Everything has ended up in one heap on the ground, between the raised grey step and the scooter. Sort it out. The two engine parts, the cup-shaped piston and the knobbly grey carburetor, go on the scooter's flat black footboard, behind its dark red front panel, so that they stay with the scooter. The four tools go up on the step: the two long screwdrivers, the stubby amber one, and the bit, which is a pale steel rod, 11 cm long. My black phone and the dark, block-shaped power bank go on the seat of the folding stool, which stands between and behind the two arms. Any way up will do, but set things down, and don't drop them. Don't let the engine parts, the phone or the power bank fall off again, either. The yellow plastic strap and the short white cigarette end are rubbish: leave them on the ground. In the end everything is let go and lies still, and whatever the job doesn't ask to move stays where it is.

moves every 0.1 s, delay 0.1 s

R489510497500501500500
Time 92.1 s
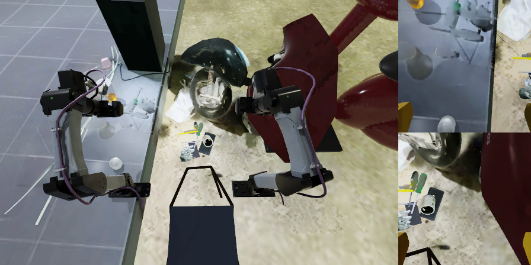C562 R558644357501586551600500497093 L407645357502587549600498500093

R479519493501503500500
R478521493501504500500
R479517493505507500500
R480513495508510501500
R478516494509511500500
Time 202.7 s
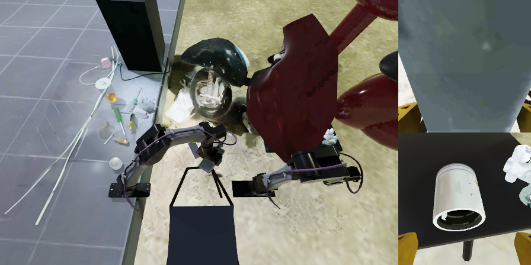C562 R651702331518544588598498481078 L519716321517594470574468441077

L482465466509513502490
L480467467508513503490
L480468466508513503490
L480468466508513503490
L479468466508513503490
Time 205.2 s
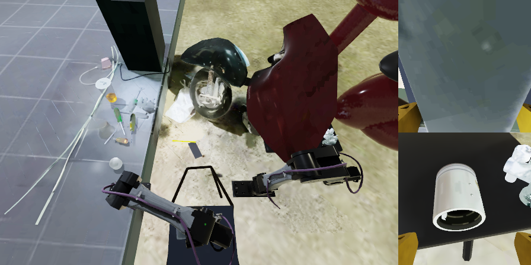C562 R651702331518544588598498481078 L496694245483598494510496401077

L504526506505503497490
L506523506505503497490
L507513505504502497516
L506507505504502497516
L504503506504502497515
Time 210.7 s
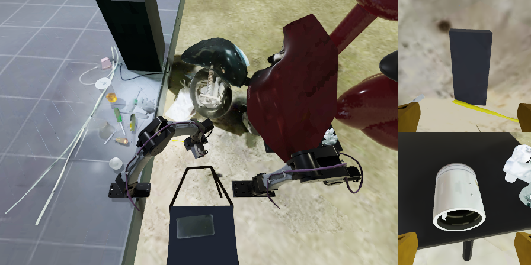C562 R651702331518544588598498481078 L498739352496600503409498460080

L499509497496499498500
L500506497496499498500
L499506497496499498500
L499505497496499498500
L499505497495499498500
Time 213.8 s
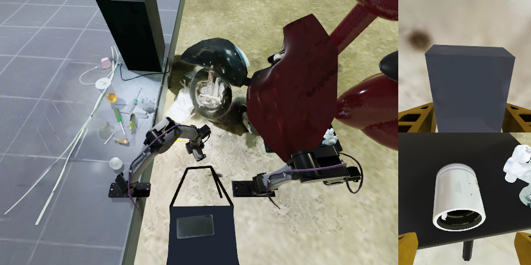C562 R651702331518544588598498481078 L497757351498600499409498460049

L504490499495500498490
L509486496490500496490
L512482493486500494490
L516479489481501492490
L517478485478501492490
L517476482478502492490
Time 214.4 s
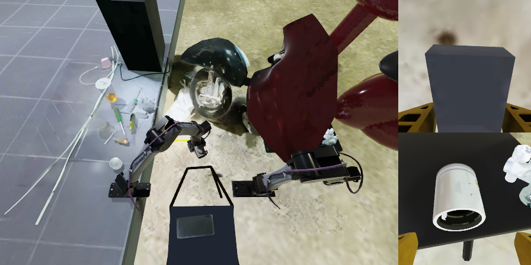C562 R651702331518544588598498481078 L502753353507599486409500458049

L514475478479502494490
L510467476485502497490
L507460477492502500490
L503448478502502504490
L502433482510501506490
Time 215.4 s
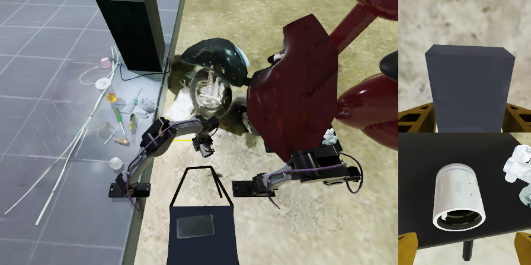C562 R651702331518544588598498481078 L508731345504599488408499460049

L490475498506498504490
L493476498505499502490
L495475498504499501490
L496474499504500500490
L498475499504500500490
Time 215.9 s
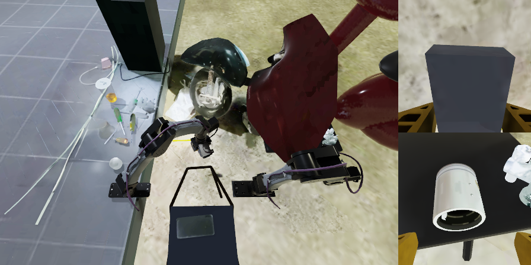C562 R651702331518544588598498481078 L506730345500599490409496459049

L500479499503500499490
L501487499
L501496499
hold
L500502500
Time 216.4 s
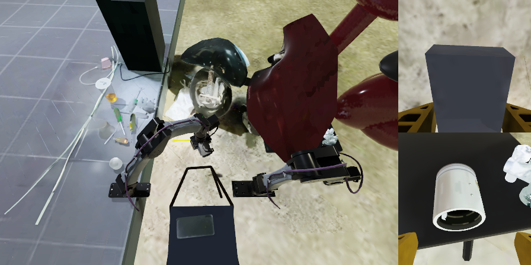C562 R651702331518544588598498481078 L506724345501600493409498459049

L500502500
L500502500
L500502500
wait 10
L500489492501495500490
L500477483501490500490
L499466467501484500490
L500455456502481499490
L498458451502482500490
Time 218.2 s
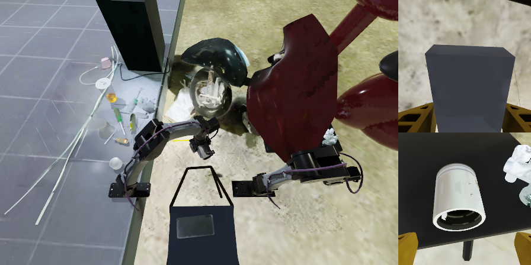C562 R651702331518544588598498481078 L505719337501600493414497450049

L496467453501483501490
L493478460500485502490
L491483463500485503490
L492483462501485502490
L494481463502486501490
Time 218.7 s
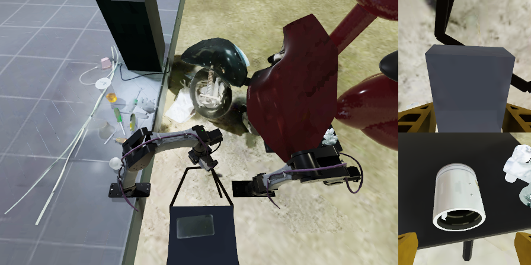C562 R651702331518544588598498481078 L505710319501600494422497437049

L495480461502486501490
L495480461501485501490
L494483463501484501490
L492483462501484501490
L492483461501483501490
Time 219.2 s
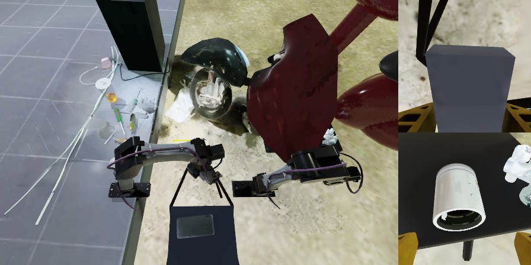C562 R651702331518544588598498481078 L504704302501600494431497428049

L493483463502484501490
L494483462502483501490
L494483462502483501490
L493483464502483501490
L494482464502483501490
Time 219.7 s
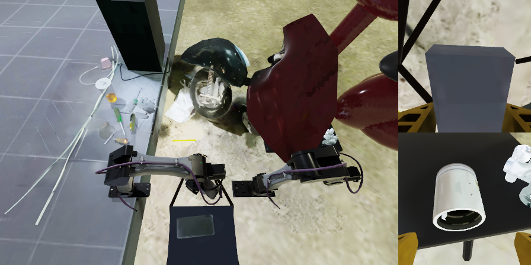C562 R651702331518544588598498481078 L503700286501600495441496419049

L495481464502483500490
L497479465502483499490
L500476464502483497490
L503473463502483496490
L503474464502483496490
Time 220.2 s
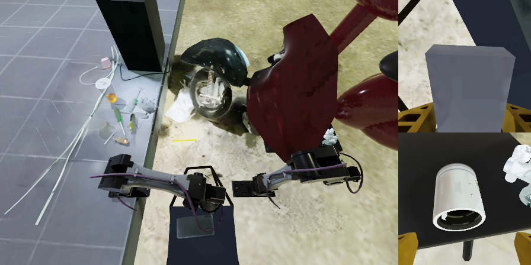C562 R651702331518544588598498481078 L500697268498600496455496411049

L502474463501483497490
L501477463501483498490
L500480464502483499490
L500483463502484500490
L500487462503485501490
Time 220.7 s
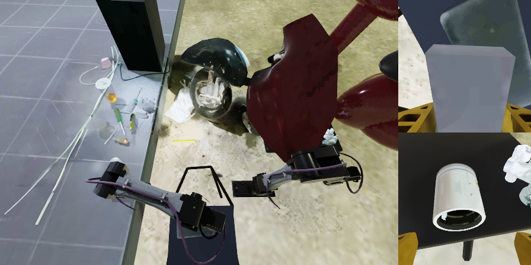C562 R651702331518544588598498481078 L499688253502600496468496405049

L501492464503486502490
L500494463503486502490
L500494462503485502490
L501494463503485502490
L501499462503483502490
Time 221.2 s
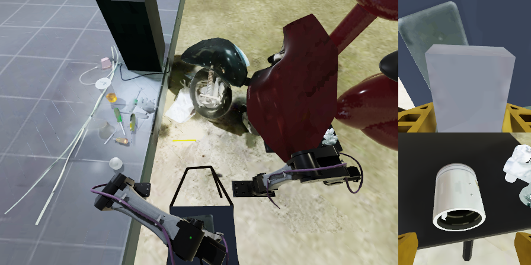C562 R651702331518544588598498481078 L498683235501600496481496402049

L500505462504480502490
L500507471504482502490
L501521479504483502490
L502532486504484501490
L504534489503486500490
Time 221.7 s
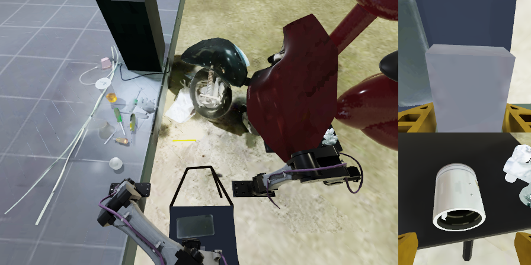C562 R651702331518544588598498481078 L496685223499600497497497400049

L508540491502490499490
L511540492501494497490
L512535492500497497490
L513530492500498496490
L513521492500499496521
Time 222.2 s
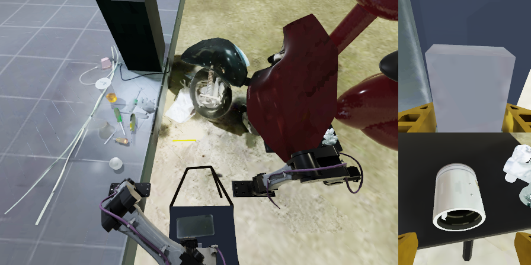C562 R651702331518544588598498481078 L495696223496600500507500400049

L512516493500499496521
L510513494501499497519
L509513495
L508513496
L508513497
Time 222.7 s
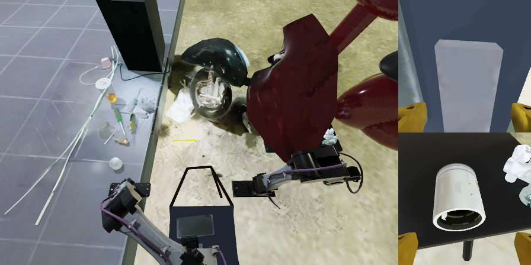C562 R651702331518544588598498481078 L496697223498600498508498400069

L507495497
L505474498
L504453498496500493500
L499442502492500490500
L493441507490500487500
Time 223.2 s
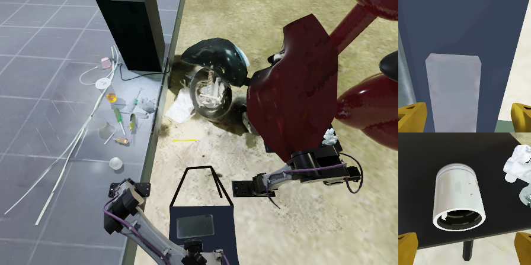C562 R651702331518544588598498481078 L500692220504600496508496400069

L494432506487500483500
L495448505489500486500
L499467502493500490500
L501487501497500495500
L501494500498500497500
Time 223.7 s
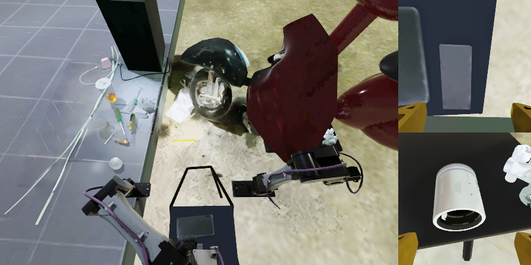C562 R651702331518544588598498481078 L498677222516598487507485401069

L501493500498500497500
L501492499498500497500
L501491499498500497500
L501491500498500497500
L500491500498500498500
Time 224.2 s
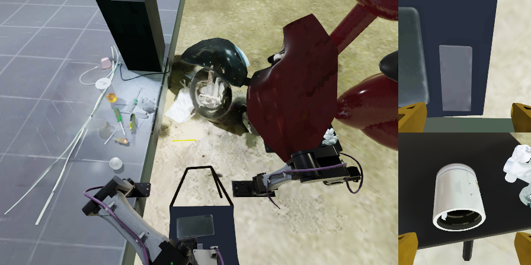C562 R651702331518544588598498481078 L498677222516598486507485401069

L500493501
L500496500
hold
hold
hold
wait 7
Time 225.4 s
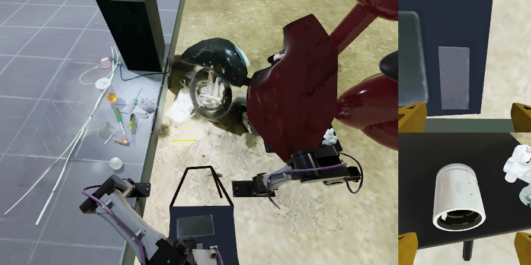C562 R651702331518544588598498481078 L498675221519597485506483402069

L499502500
L499503501
L499503501
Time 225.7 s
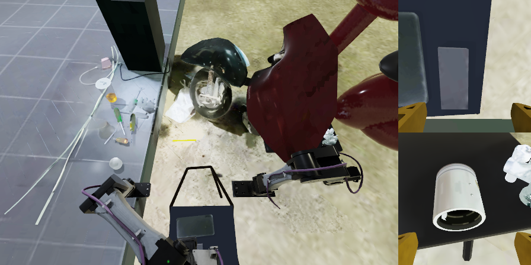C562 R651702331518544588598498481078 L498674221519597484506483402069

done
